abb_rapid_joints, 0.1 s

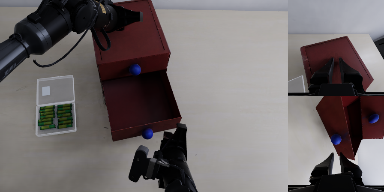R joints 77 88 -28 -75 48 57, 209 -103 112, 76 5 -65, 64 -18 74, 16. L joints -29 114 -99 -2 36 -25, 481 29 231, 61 -34 -72, -16 -94 31, 16. Camera 14 -19 722, 46 -3 -89, 3 -100 5
T_ROB_R: MoveAbsJ [76.9,88.4,-27.8,-75.1,47.8,56.9], vmax, fine, tool0;
T_ROB_R: g_MoveTo 16.2;
T_ROB_L: MoveAbsJ [-29.1,114.2,-98.6,-1.7,36.0,-25.3], vmax, fine, tool0;
T_ROB_L: g_MoveTo 16.1;

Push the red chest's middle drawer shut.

T_ROB_R: MoveAbsJ [71.9,90.7,-30.1,-78.4,45.0,56.1], vmax, fine, tool0;
T_ROB_R: g_MoveTo 15.7;
T_ROB_L: MoveAbsJ [-29.1,115.1,-97.9,-2.1,35.7,-24.9], vmax, fine, tool0;
T_ROB_L: g_MoveTo 15.9;
